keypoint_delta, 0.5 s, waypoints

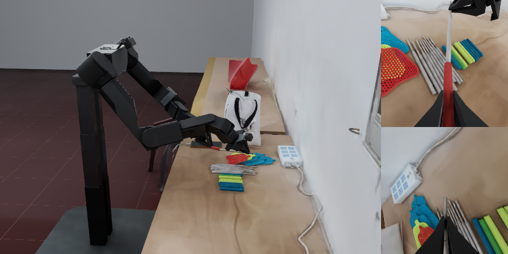R 250 695 1585, 68 72 14, -46 56 -68, 4. L 94 723 1729, 57 48 -67, -63 -27 -73, 12. Camera 821, 0 34 94, 100 0 0

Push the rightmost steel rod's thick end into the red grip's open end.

R500500500498502496503497503 L500516501512481499498475481
